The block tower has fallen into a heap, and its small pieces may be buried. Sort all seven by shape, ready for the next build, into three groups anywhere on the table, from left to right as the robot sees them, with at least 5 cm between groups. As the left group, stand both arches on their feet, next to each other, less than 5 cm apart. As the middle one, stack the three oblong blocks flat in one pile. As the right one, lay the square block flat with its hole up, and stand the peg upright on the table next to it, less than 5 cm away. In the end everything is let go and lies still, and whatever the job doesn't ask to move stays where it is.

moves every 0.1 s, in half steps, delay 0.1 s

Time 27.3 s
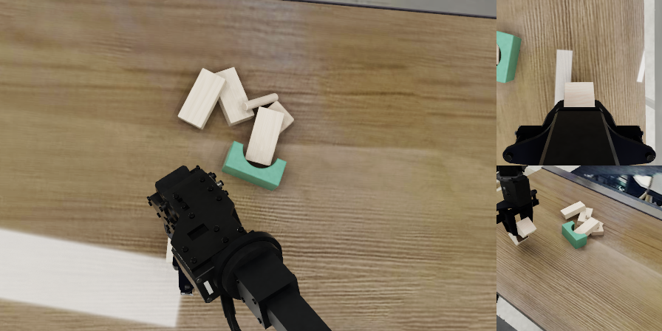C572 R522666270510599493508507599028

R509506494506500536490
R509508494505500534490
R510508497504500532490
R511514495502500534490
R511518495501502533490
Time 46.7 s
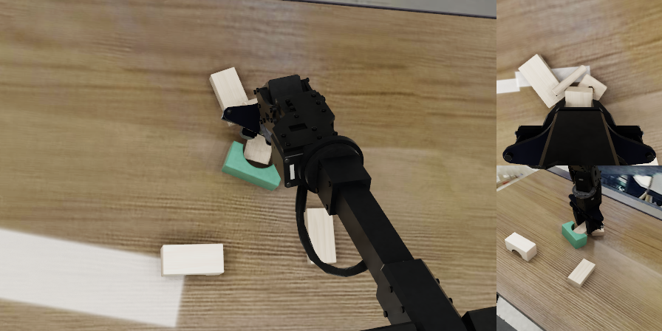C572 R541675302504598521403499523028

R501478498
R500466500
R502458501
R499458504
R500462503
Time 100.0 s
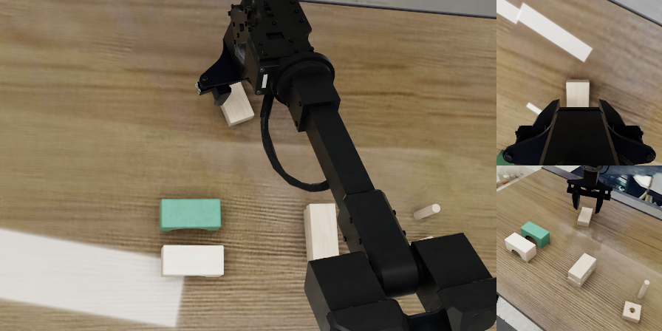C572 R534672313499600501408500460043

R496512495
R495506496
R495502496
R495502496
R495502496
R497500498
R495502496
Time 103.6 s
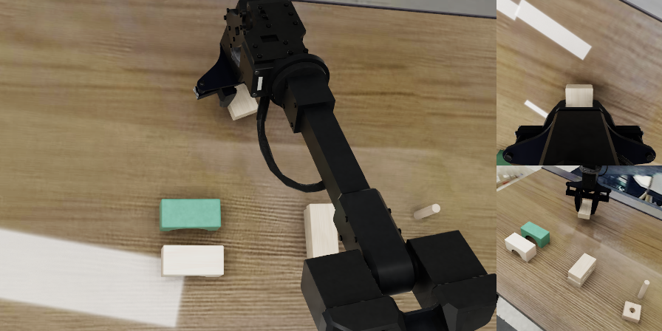C572 R534673312500600500409500459027

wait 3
R513494482500508500490
R527486463500514500490
R535482449502516501490
R543482445502518501490
R537486456502514501490
R536488457503514500490
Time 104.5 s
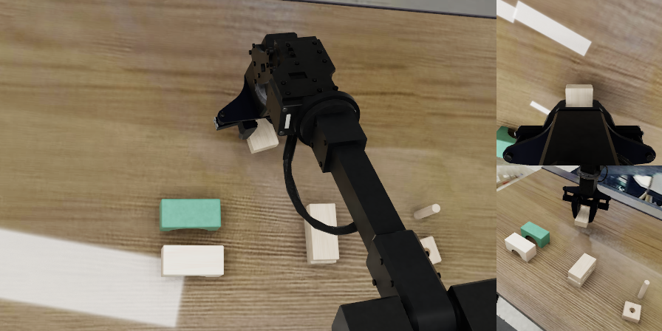C572 R539670302500600499405500468027

R542492446501518498490
R541492448500516500490
R539490447502518501490
R540494442502520501490
R536494447500516503490
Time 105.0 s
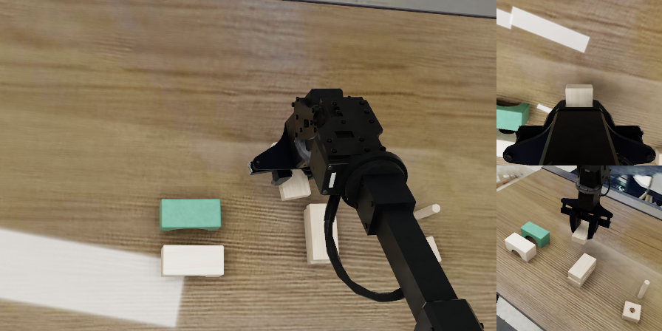C572 R548668289500600500402500480027

R534498458502514501490
R529502464502512501490
R525502469502508501490
R521502475502506501490
R513500482
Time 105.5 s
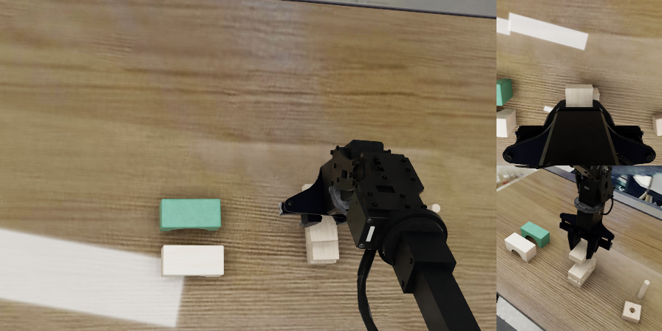C572 R554668279500600500400500490027

R508506489500502500490
R506512492500502500490
R506516492497504500490
R506518492
R506518492
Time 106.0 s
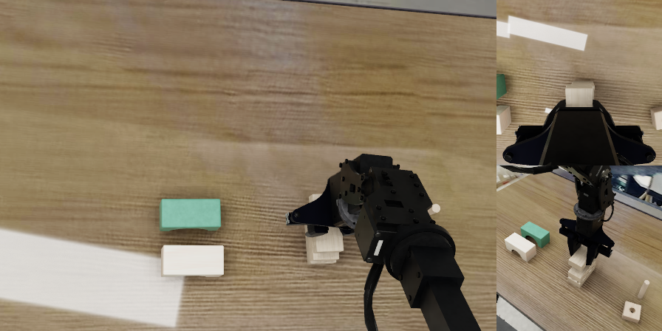C572 R556669277500600501400500493027

R505520489497504500490
R504514491
R503510492
R502506497
R502506497
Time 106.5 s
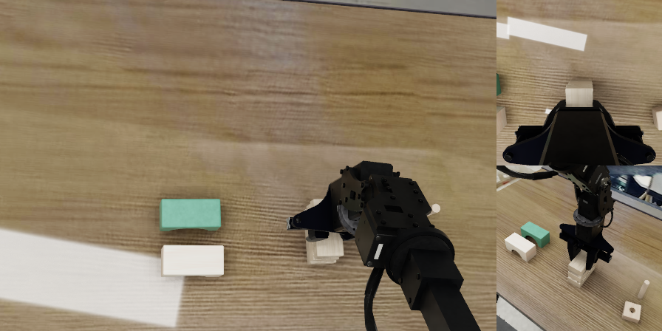C572 R556671276500600501400500494027

R502506497
R501508496
R502506497
R501504498
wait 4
R500502500
R501502498498500499518
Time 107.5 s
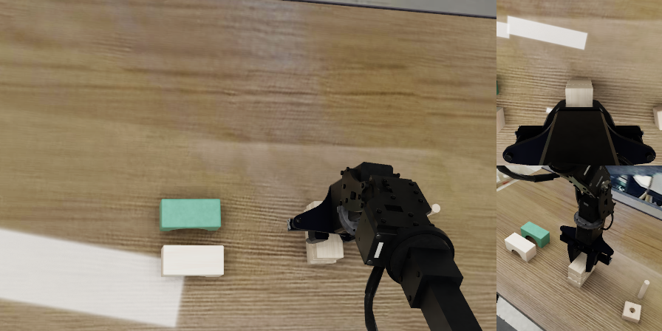C572 R557672276500600501400500495027

R498502499498500499518
R500502500500500500512
hold
hold
hold
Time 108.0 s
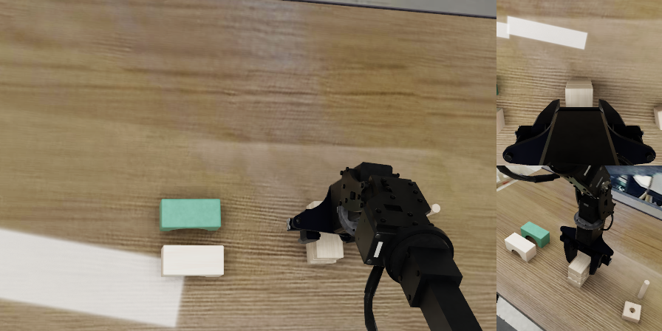C572 R557672276500600500400500496043

hold
R500480503
R499460504
R499440504
R499422509507500500500
R499420509507500500500
R499422504
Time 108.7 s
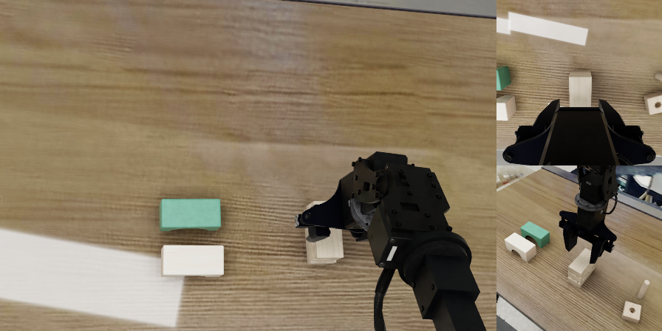C572 R556662275499600498400499495043

R501450506
R501478506
R500492503
R499492502
R499492502
R500492503
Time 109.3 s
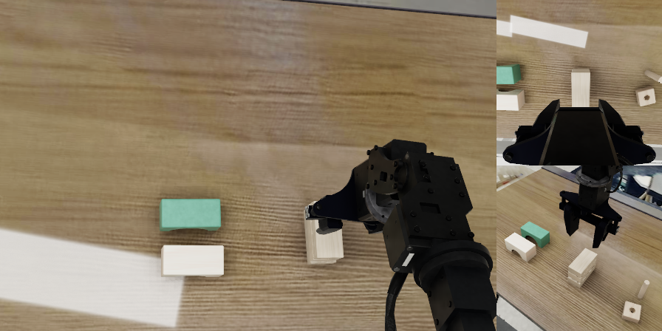C572 R556655276499600500400499495043

R500494503
hold
hold
hold
hold
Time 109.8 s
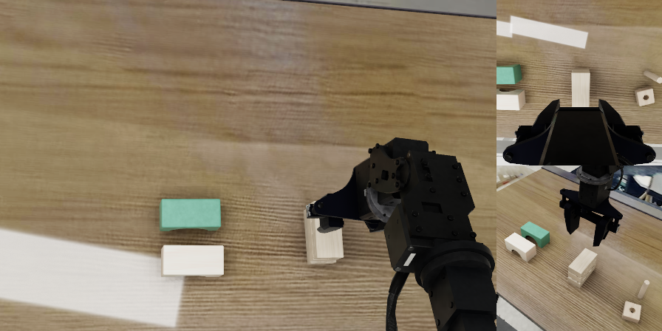C572 R556654276499600500400499495043

hold
hold
hold
hold
hold
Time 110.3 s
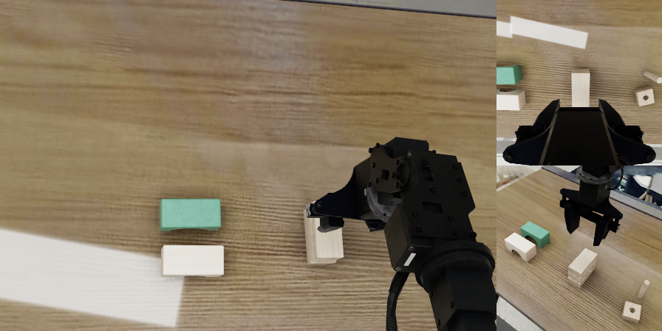C572 R556654276499600500400499495043

hold
hold
hold
hold
hold
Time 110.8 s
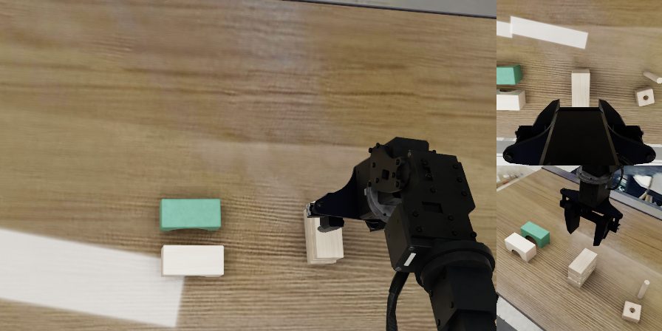C572 R556654276499600500400499495043

done
